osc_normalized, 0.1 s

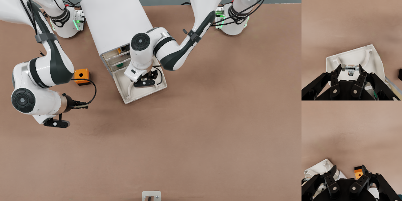R 578 -334 190, -27 2 -96, -10 -100 0, 90. L 426 -27 115, -3 -3 -100, 11 -99 3, 65. Camera 865 30 1038, -34 -2 -94, 0 100 -2

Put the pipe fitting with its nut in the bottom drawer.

[0.000, 0.000, 0.000, 0.000, 0.000, 0.000, -1.00, -0.001, 0.001, -0.071, 0.000, 0.000, 0.000, 0.46]
